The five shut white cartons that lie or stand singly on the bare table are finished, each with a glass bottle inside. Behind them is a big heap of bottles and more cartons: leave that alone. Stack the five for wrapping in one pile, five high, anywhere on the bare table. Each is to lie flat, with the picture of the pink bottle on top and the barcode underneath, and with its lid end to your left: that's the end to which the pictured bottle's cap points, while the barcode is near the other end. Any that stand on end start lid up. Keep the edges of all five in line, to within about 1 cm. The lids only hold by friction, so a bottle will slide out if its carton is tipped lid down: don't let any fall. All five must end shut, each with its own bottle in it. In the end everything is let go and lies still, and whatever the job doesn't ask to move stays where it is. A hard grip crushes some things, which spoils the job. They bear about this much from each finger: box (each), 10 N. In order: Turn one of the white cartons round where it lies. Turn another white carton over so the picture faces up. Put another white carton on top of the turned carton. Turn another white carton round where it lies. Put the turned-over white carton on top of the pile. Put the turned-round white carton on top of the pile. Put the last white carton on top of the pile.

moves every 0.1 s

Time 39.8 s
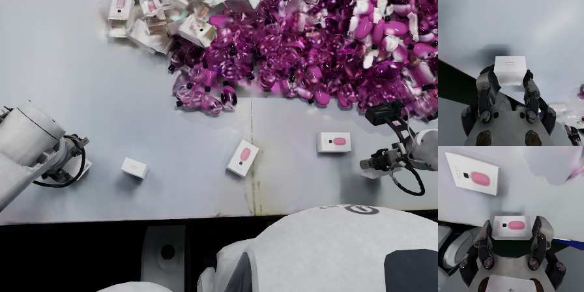C578 R627696273500600502596499528086e684598233 L446702273500600499562501578051e422588218

R491495506513503504500 L502492499509514509500
R491496505513503503500 L502493498510514509500
R491496505514503503500 L503494499510514508500
R491497504513503504500 L503494498510513507500
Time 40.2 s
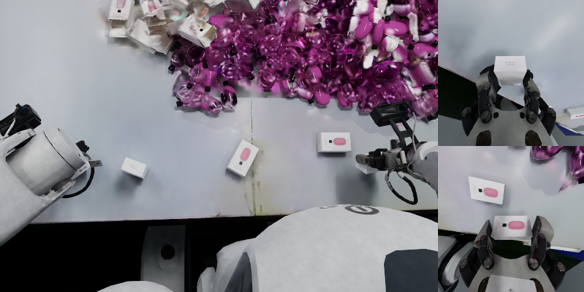C578 R624694277496597523597499524086e686597226 L447698274487598515577501564051e422585214

R491497505513503503500 L502494498511513507500
R491498505513503503500 L502494498511514507500
R490498504513502503500 L503494497511514507500
R492499504513502502500 L503494498511513506500
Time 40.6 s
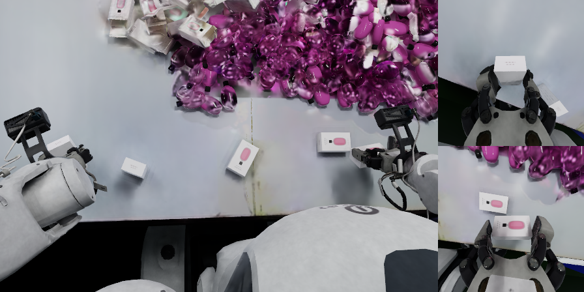C578 R620693281492589545598499519086e686597224 L447695275481591537589501545051e422581209

R490499504513502502500 L503494497511513505500
R489500504513503503500 L502494498512513504500
R489500504513502503500 L501495497512513504500
R490501504512502502500 L501496498512513503500
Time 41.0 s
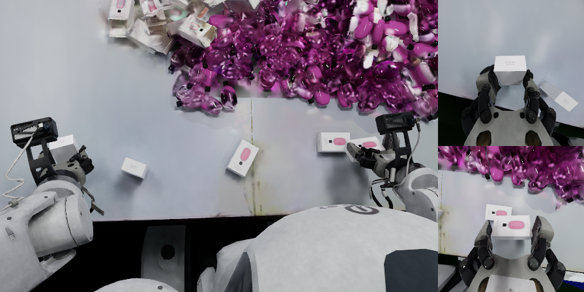C578 R617691285491577563599499515086e686600226 L448692276484581557596500526051e422578207

R491502504512503501500 L502496499512513503500
R489502505513502501500 L501498500512513503500
R489502505513502502500 L502500501512513502500
R490502505513502502500e493524506 L501504500512513501500
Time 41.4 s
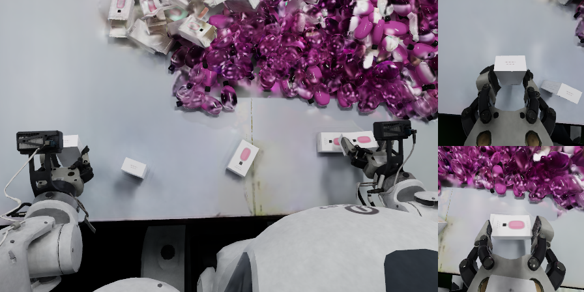C578 R613691288492562578599499510086e683607232 L450690277495567574600500507051e422579207

R490502505513502501500e492524507 L501506500513513500500
R491503505513503500500 L500508499513514500500
R490503506513503500500 L500509499512514499500
R489501507513502499500 L499509498511512499500
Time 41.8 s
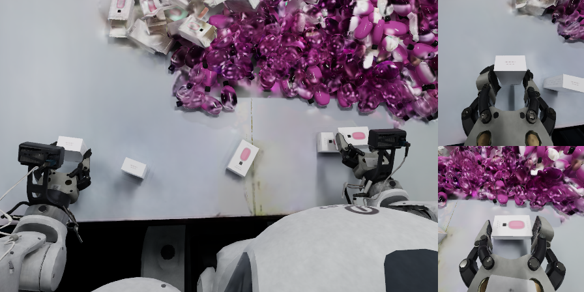C578 R611692290495548588600500506086e679615237 L451692278509553584599500489051e422583210

R490501506511501499500e485522513 L498508499510510499500
R492501505509501500500 L499507499507508499500
R495502502504501500500 L499504499504505500500
R495502502504501501500 L500503499504505499500
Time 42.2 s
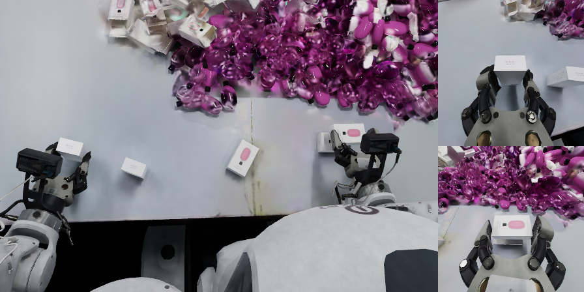C578 R609692292497537593600499504086e675622240 L451694278520544588598501478051e422589213

R495500504507501500500 L501503499506506498500
R494501504507501500500e493517491 L500504499506507498500
R494501503507501500500e494517488 L500504499506507498500
R497502501503501500500 L499503500504504499500
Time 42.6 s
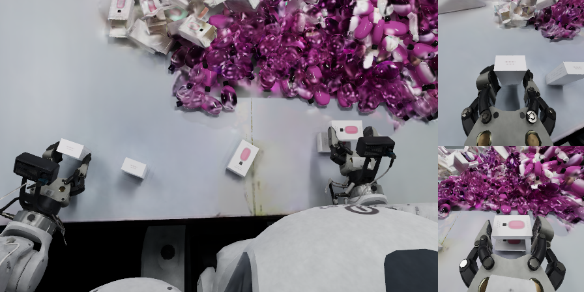C578 R607692294498526596600499503086e672628238 L451694278529535589595500469051e422594216

R498502500 L499503499
R498499501
R498498501 Le500499495
R498498501 Le500499495
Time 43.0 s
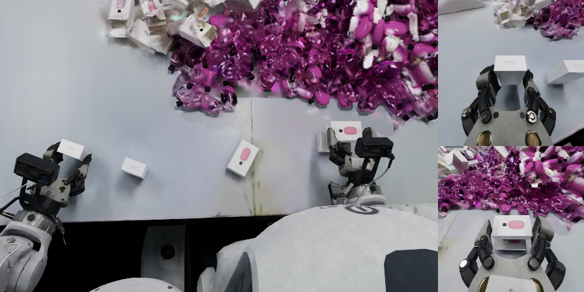C578 R607692294498527596600498502086e672628237 L451695277530534589595500468051e422595216

R498498501
R498498501
hold
hold
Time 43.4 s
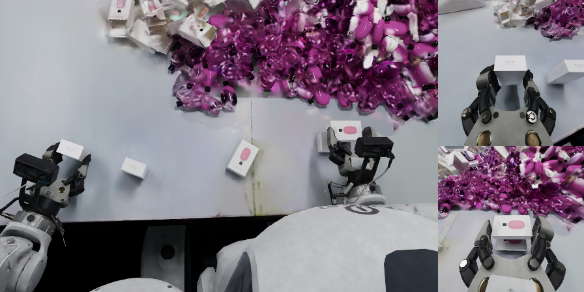C578 R607692294498527596600499502086e672628237 L451695277530534589595500468051e422595216

hold
hold
hold
R499503493 L500503500
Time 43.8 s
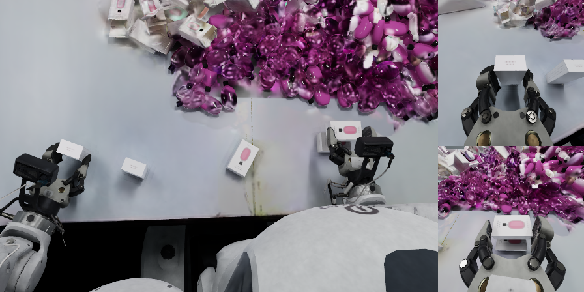C578 R606692294498527596600499502086e672628237 L451695277530534589595500468051e422595215

R499505488501501501500 L500506500
R500507489 L501505500
R501509492e499507487 L501505500
R501509494e500507485 L501506500
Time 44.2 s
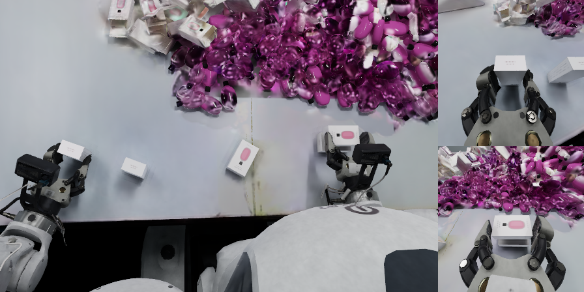C578 R605693291498525597600500502086e671631234 L451697277530534589595501468051e423597216

R503511493 L501506499
R503509495 L501504499
R501507498 L500505499
R500506499e499505490 L500506499
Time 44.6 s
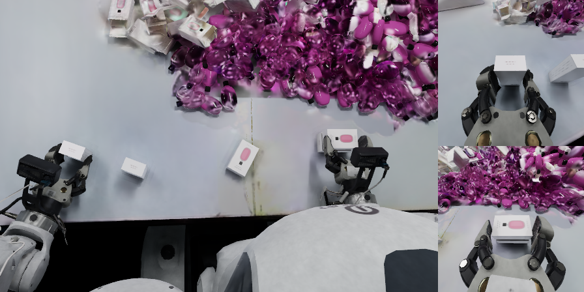C578 R606696290498525597600500502086e671633232 L451699277530534589595501468051e423599217

R500507499e499505488 L501507499
R503509497 L501506499
R502507498 L501504500
R501503499
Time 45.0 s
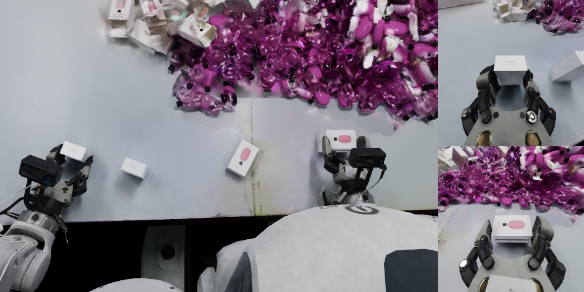C578 R606698290499525597600499502086e670634229 L451701277530534589595501468051e424601217

R501502499
R501502499
R501502499
R501502499
R501502499
R501502499
R501502499
R501502499
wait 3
R500501499499500499515 L500500499500500500515
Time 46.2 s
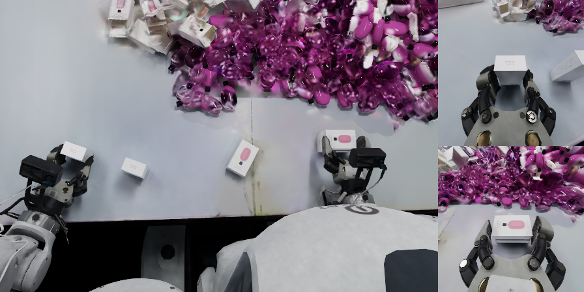C578 R606698290499525597600500502089e670634229 L451701277530534589595500468053e424601217

R500501499499500499515 L500500500500500500515
R500499500500500500510 L500499500499500500510
R500496501
R500483501e506493499 L500499501495500502500
